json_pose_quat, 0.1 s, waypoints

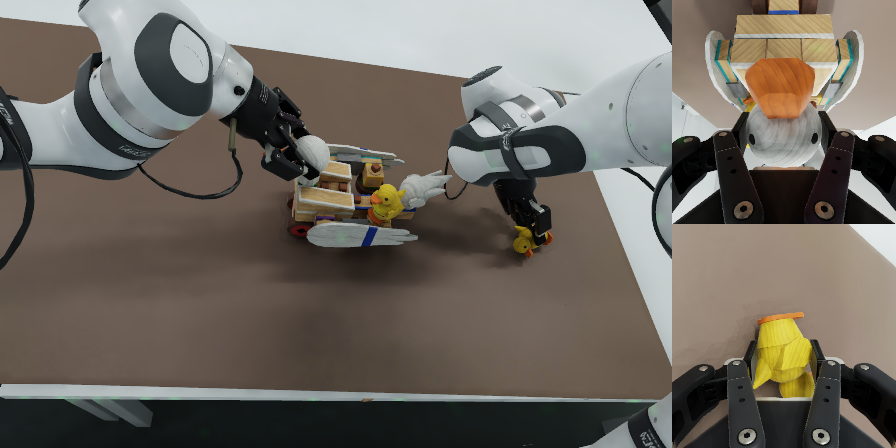R 445 -508 31, -42 -57 -71, -81 -12 58, 47. L 456 -46 187, 3 -71 -70, 100 4 0, 63. Camera 8 11 714, 52 -15 -84, -2 -99 16
{"right": {"position": [0.445, -0.508, 0.031], "rotation": [0.383, 0.747, -0.543, -0.005], "gripper": 0.047}, "left": {"position": [0.456, -0.046, 0.187], "rotation": [0.279, 0.639, 0.666, -0.265], "gripper": 0.063}}

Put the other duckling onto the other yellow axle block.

{"right": {"position": [0.445, -0.507, 0.038], "rotation": [0.384, 0.747, -0.542, -0.006], "gripper": 0.007}, "left": {"position": [0.459, -0.044, 0.176], "rotation": [0.274, 0.639, 0.669, -0.263], "gripper": 0.022}}
